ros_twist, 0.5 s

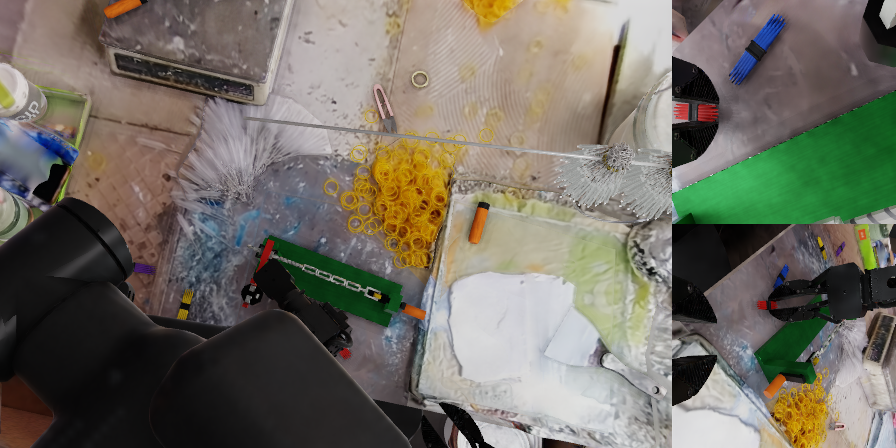R 152 -194 110, 17 80 -57, 98 -21 0, 29. L 130 11 27, 1 -18 -98, 99 -10 3, 16. Camera 144 18 1229, 12 11 -99, 67 -74 0

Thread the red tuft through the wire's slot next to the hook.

right_twist: {linear: {x: 0.000, y: 0.000, z: 0.000}, angular: {x: 0.00, y: 0.00, z: 0.00}}
right_gripper: {position: 0.030}
left_twist: {linear: {x: 0.041, y: 0.016, z: 0.186}, angular: {x: 0.56, y: -0.74, z: -0.77}}
left_gripper: {position: 0.000}
